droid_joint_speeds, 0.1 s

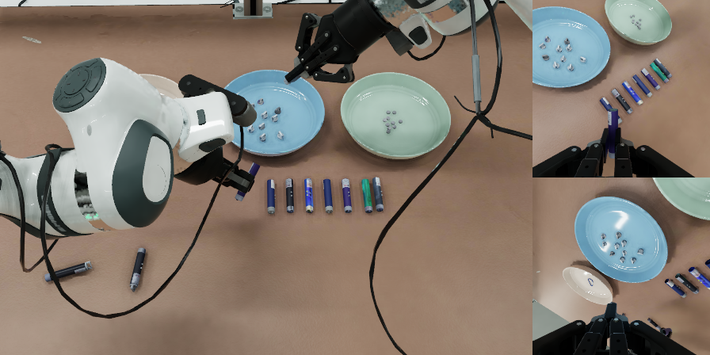R joints 30 46 -8 -77 60 123 41, 650 -62 160, -8 68 -73, -79 -49 -37, 2. L joints -38 29 -11 -117 -42 173 31, 485 20 100, 23 -48 -85, -63 -74 25, 12. Camera -8 -2 854, 55 -1 -83, -1 -100 1

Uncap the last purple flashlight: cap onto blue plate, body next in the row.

[0.00, 0.36, -0.09, 0.50, -0.10, 0.07, 0.52, 1.00, -0.23, 0.06, 0.29, 0.17, 0.15, -0.25, -0.60, 1.00]
